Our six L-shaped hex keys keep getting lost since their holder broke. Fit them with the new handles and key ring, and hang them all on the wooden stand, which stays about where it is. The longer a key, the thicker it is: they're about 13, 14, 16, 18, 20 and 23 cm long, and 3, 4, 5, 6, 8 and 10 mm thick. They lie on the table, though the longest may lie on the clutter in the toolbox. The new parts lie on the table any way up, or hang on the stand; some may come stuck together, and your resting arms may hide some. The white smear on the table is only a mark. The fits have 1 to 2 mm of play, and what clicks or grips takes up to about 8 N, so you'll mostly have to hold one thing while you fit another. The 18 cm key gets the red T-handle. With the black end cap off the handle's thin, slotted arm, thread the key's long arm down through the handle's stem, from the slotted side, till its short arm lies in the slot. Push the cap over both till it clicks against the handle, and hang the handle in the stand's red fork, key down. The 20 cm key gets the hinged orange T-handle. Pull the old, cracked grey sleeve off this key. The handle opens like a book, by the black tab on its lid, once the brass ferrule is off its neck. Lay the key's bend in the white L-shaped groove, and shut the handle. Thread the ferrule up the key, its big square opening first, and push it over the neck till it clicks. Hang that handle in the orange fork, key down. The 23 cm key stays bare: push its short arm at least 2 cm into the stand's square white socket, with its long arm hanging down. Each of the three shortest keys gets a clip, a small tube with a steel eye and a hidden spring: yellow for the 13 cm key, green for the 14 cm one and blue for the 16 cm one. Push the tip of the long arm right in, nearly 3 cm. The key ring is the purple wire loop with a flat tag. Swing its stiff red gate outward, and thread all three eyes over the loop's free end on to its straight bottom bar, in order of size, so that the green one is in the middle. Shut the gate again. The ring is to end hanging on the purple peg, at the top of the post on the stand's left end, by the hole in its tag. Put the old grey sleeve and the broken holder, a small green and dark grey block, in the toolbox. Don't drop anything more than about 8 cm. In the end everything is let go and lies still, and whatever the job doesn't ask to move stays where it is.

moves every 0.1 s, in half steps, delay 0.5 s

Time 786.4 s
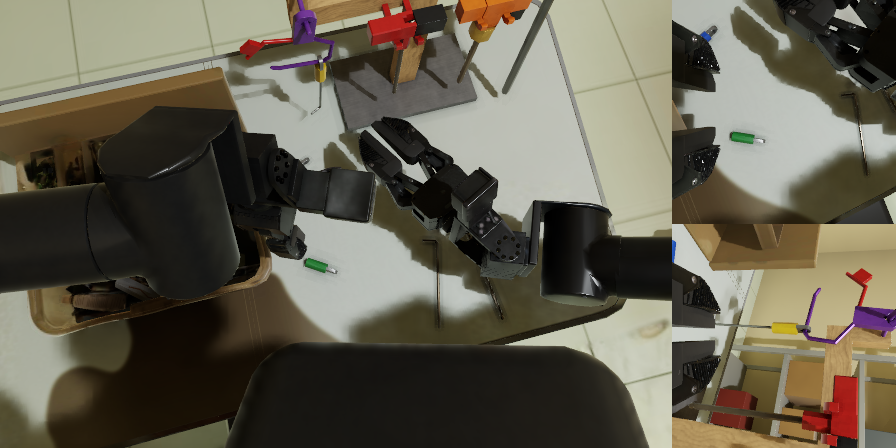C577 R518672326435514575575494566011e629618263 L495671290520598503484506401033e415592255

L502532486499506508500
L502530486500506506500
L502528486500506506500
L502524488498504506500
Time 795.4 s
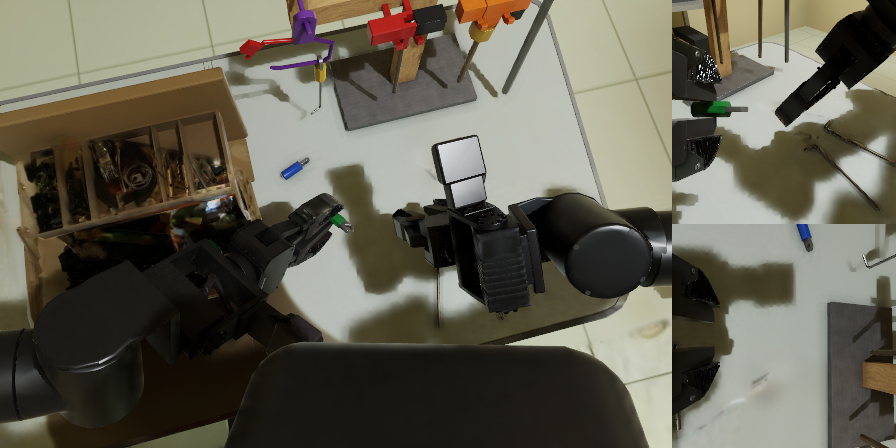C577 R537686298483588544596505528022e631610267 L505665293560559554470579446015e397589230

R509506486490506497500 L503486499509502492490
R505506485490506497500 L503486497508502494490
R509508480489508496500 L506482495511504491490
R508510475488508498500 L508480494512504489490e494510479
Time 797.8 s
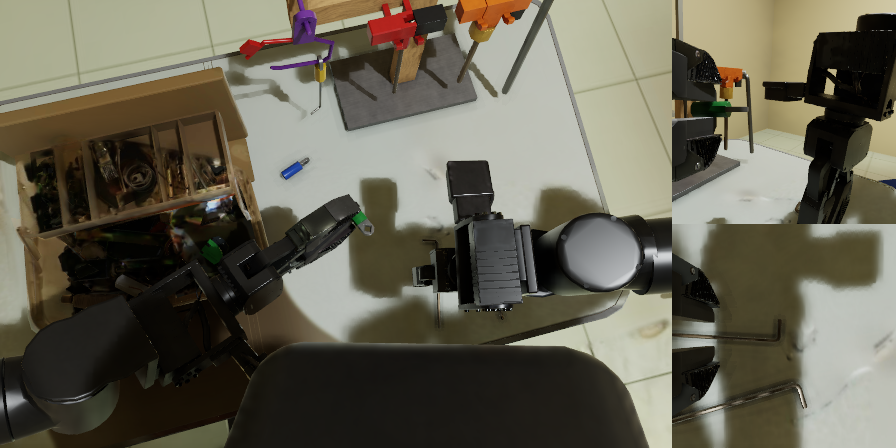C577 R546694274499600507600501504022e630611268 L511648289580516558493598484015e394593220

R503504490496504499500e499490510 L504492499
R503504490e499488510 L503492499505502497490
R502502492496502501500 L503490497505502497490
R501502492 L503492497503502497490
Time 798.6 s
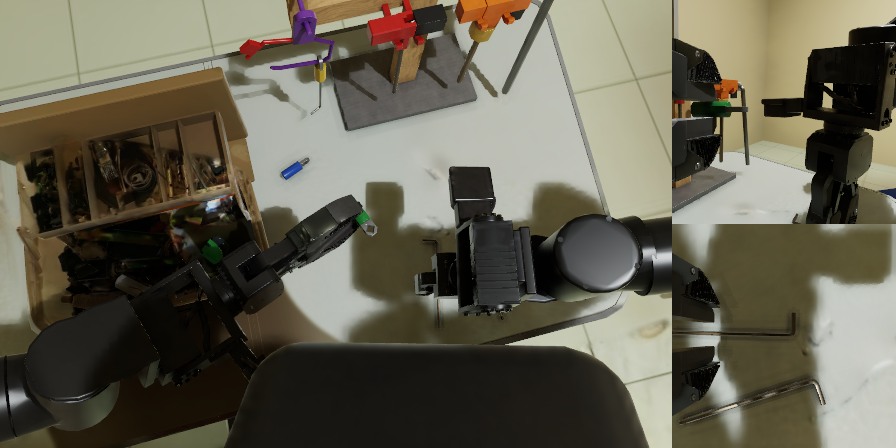C577 R547696271500600502600500501022e630609270 L512645289581510557496599489015e394593220

L503496499
hold
hold
hold
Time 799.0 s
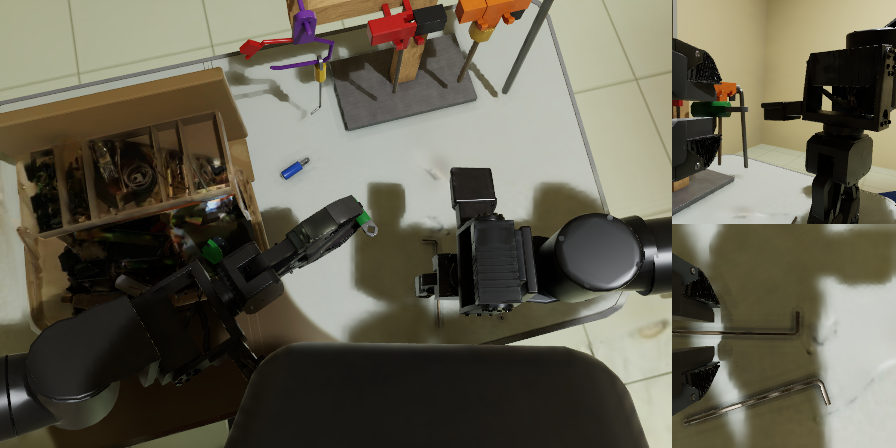C577 R547696270500600501600500500022e630609269 L513645289582508557497599490015e394593221

R501504498500502500491
R501508498500502500491
R499512497498502499492
R498512499
R498512499
R501510498
R501510498e497494510
R500512500e494492511
R501510503
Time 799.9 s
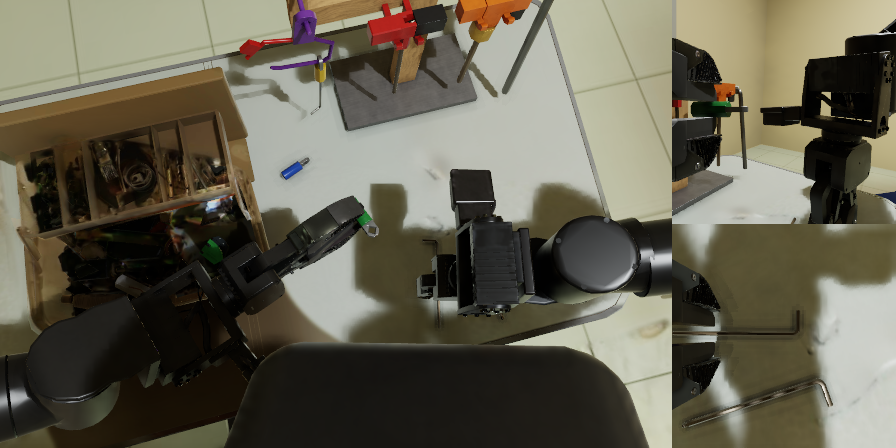C577 R547697270500600500600500499014e630609269 L513645288582508557497599490015e394593221

R502508501
R500506500
R498504499
R498506499
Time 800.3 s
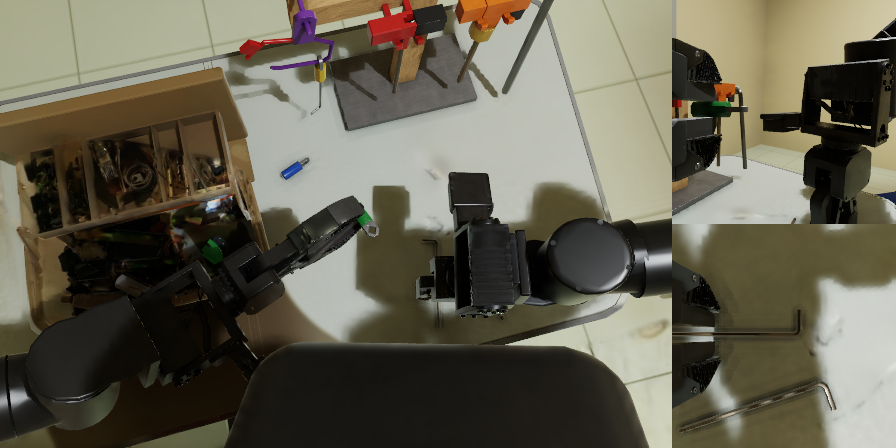C577 R547700269499600500600501499014e629610270 L513645288582508557497599490015e394593221

R500506500
R500506500
Re498492508
Re498492508
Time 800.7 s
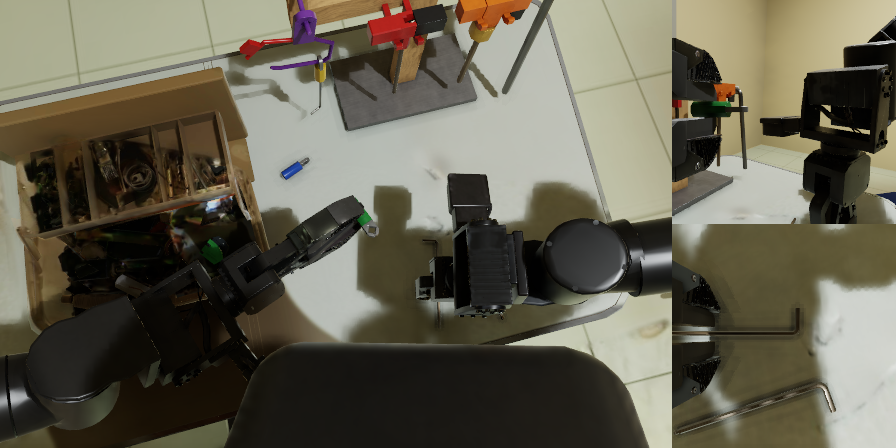C577 R547701270500600500600500499014e628610271 L513645288582508557497599490015e394593221

hold
hold
hold
hold
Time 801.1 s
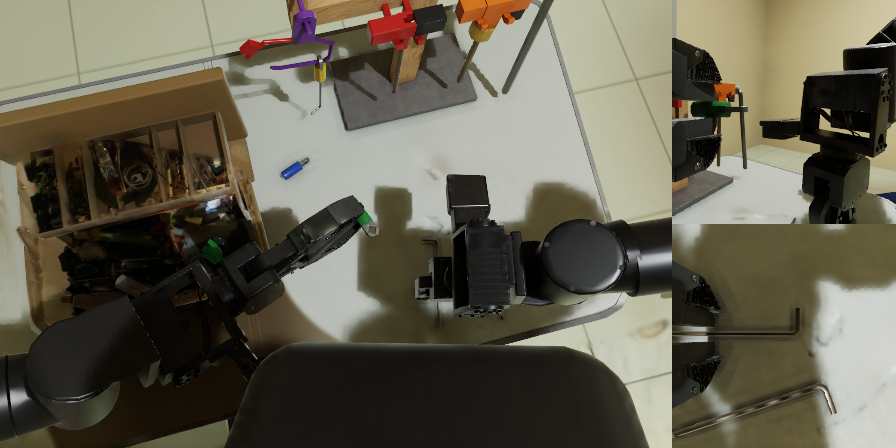C577 R547702270500600500600500499014e628610271 L513645288582508557497599490015e394593221

R500500500500500500487
R500500500500500500487
R500500500500500500491
hold
hold
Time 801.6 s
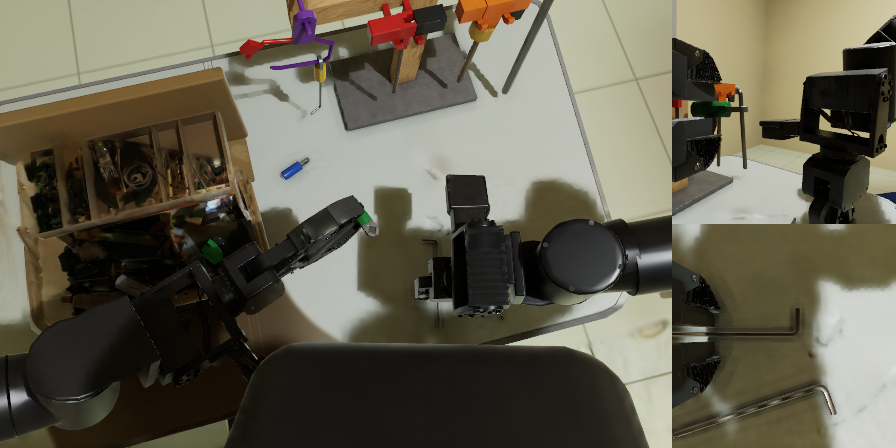C577 R547702270500600500600500499014e628609272 L513645288582508557497599490015e394593221

hold
hold
hold
hold
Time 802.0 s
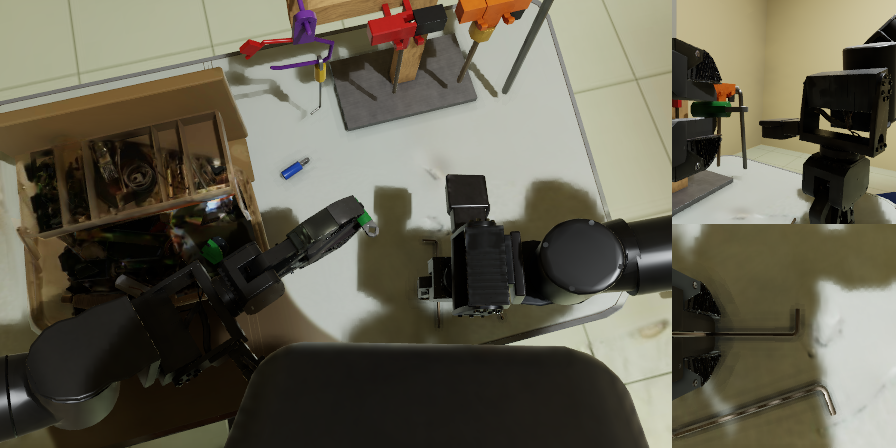C577 R547702270500600500600500499004e628609272 L513645288582508557497599490015e394593221

hold
R497474501
R496448505499498502497
R474442528501490509497
R458452545503484516497
R456464551505486516497
R460466552504486514497
R456466551501484515497
R453464556503482518497
R451452562502480521497
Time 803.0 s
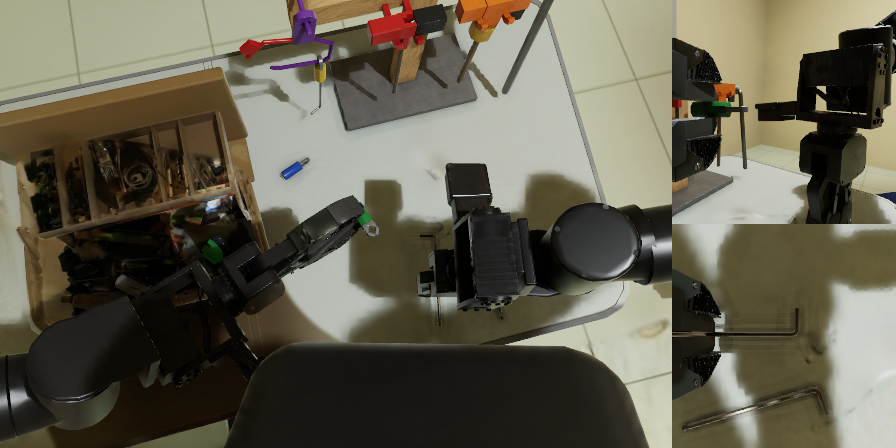C577 R544694272496600499600504503004e629606273 L513645288582508557497599490015e394593221

R445440567498476525497
R448426572498476525497
R452418566497478524497
R455416561492478525497
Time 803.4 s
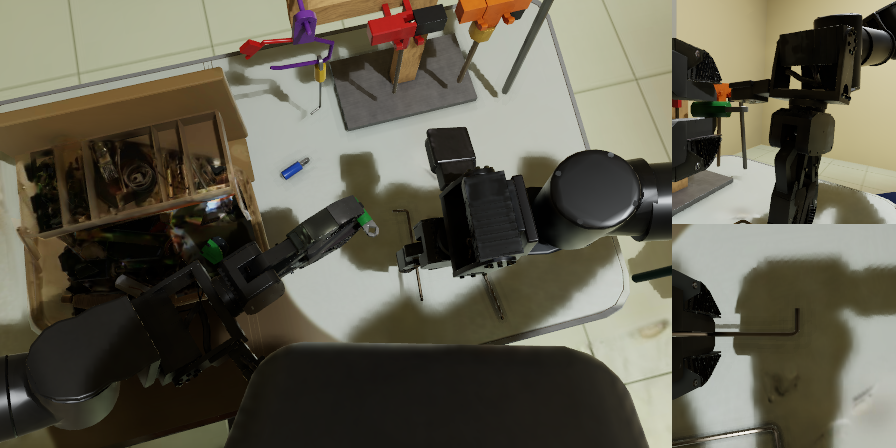C577 R535688280485599498598516515004e627602277 L513645288582508557497599490015e394593221

R456418558490478526497
R457424556488482525497e454498532
R455428551486484525497e445504535
R447436542481486526497
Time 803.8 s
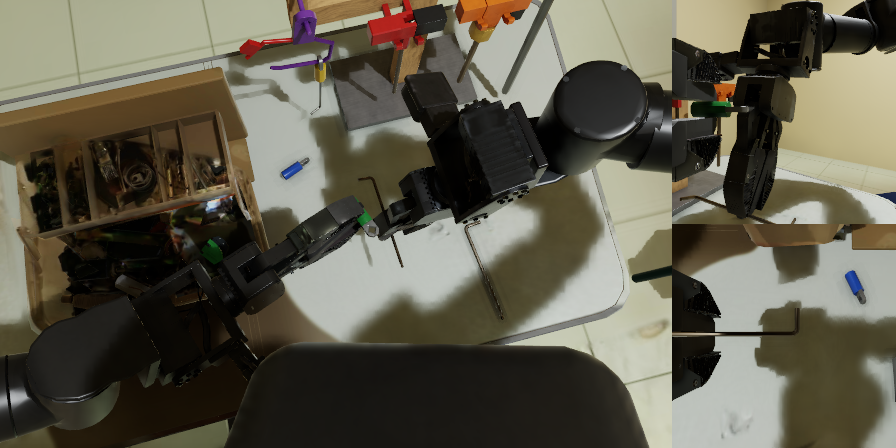C577 R525675291469594491590533530004e623597282 L513645288582508557497599490015e394593221

R444442537481486526497
R451458528483490520497
R462472519487496515497
R470480514490498512497
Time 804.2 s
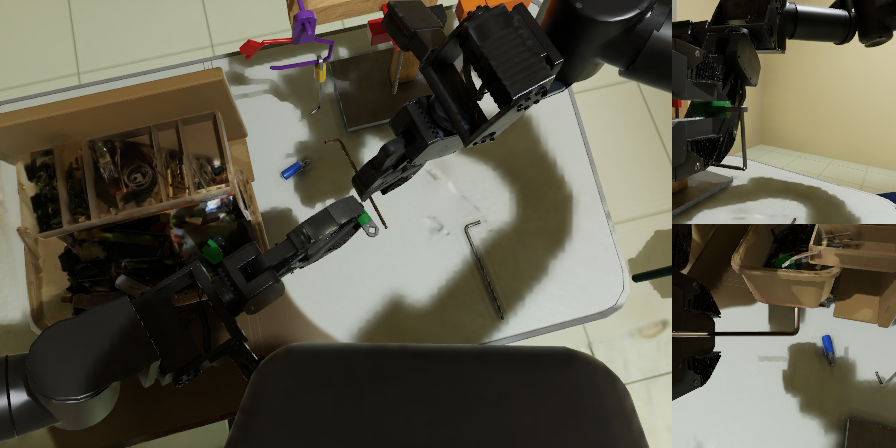C577 R515660300455586476576551539004e615594289 L513645288582508557497599490015e394593221

R476484509493498508497
R481488507496498507497e475486511
R486488506496498507497e481482508
R494492505
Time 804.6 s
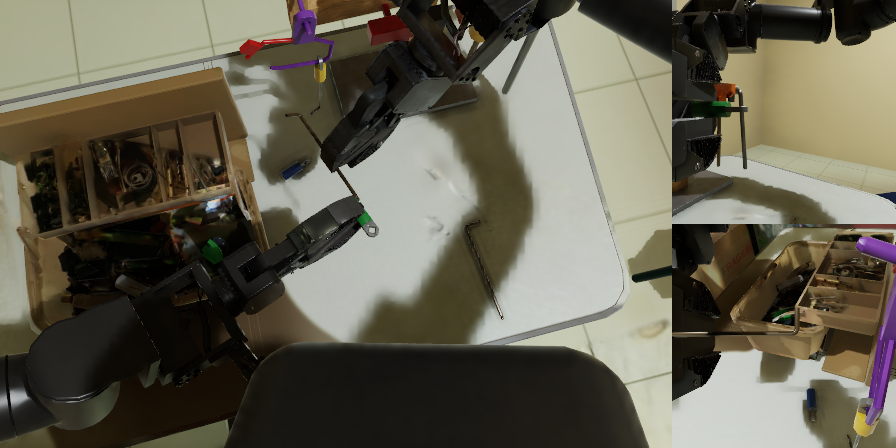C577 R505650305445573461563568538004e601595295 L513645288582508557497599490015e394593221

R499496497497498501497
R501494492
R499492489497498503497
R499492489
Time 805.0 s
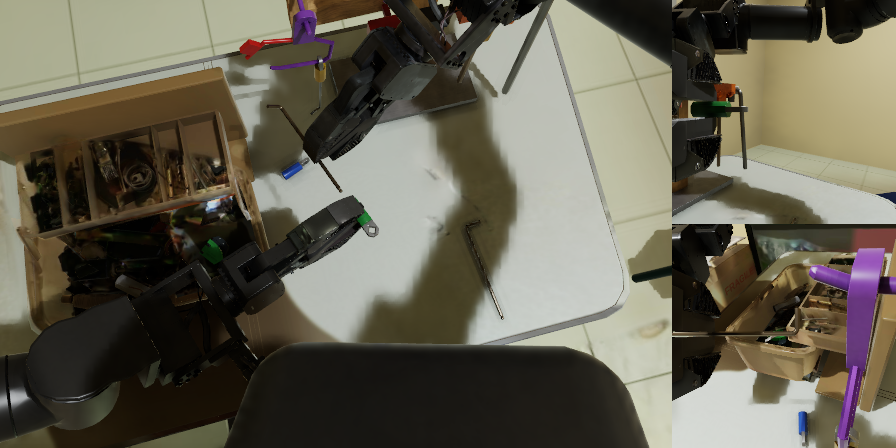C577 R500647306441567456558574535004e595595297 L513645288582508557497599490015e394593221

R499492489497498503497e506484502
R500494494e506480502
hold
hold
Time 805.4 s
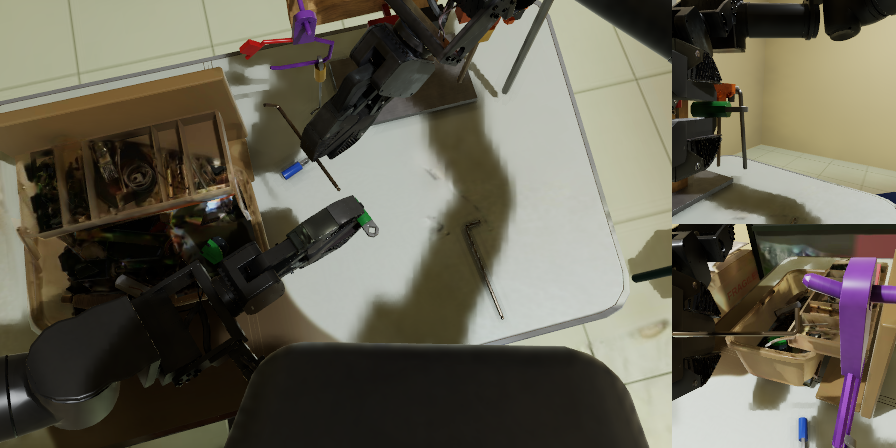C577 R500646306440566455557575534004e594594298 L513645288582508557497599490015e394593221

hold
hold
hold
hold
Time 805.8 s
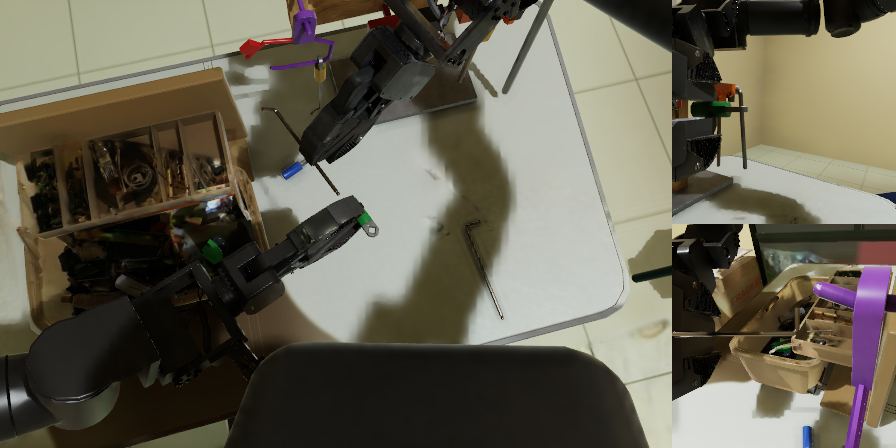C577 R499645304439564453555577533004e595592298 L513645288582508557497599490015e394593221

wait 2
R504500501
R507502504500502500497
R507502504
R506502500
R508500496500502500497e515486499
R506500495e513486498
R505502497
R501502496
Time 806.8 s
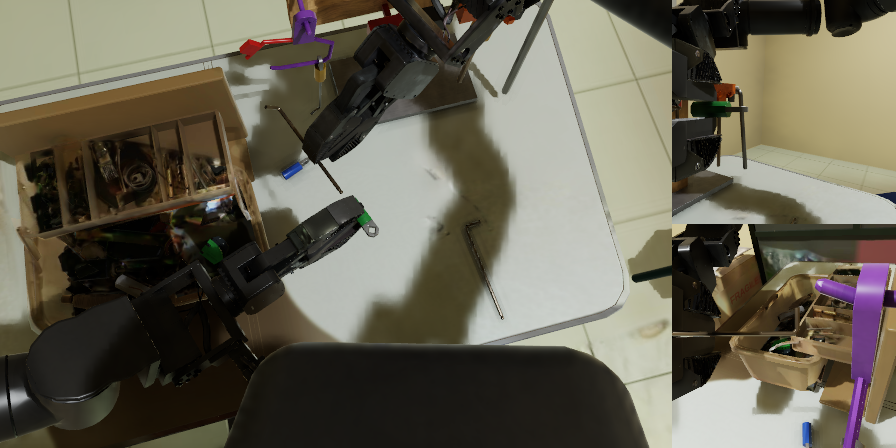C577 R500645305439564454556576533004e596591298 L513645288582508557497599490015e394593221

hold
hold
hold
hold
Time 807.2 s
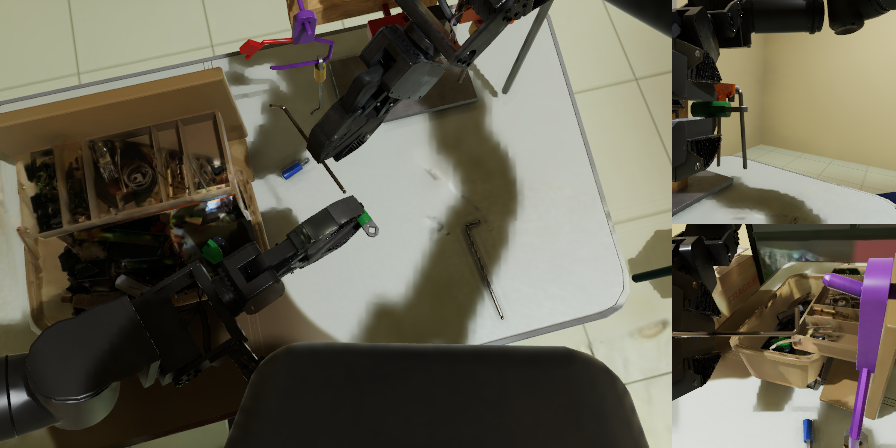C577 R501645305439564454556576533004e598590297 L513645288582508557497599490015e394593221

hold
R498500499498498499497
R499500496
R502500494
R506500494
R506500494e511484499
R507500492e511482499
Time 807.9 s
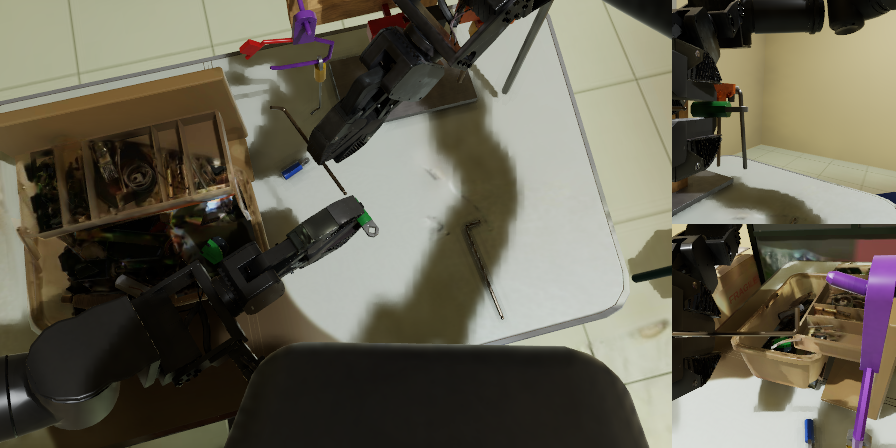C577 R502646305439564454556576533004e598590297 L513645288582508557497599490015e394593221

R507500492
R507500490
R507500490
R507500490
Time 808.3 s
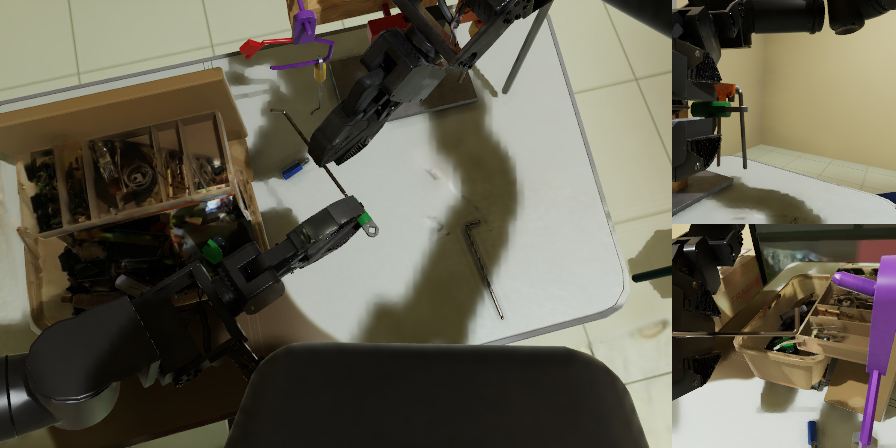C577 R502645304439564453556577532004e598589297 L513645288582508557497599490015e394593221

R506500489
R505500491
R506500489e506484500
R507500485e509482499
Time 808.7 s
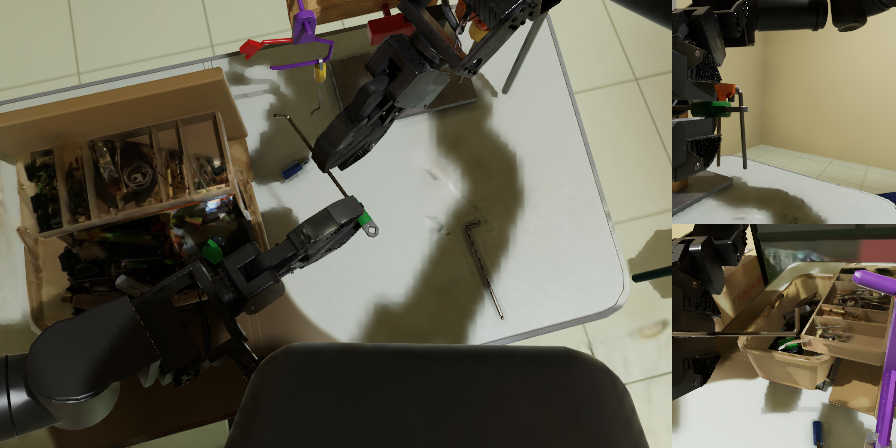C577 R503645302439564453556576532004e600588297 L513645288582508557497599490015e394593221

R507500485
R506500487
R506500487
R507500485
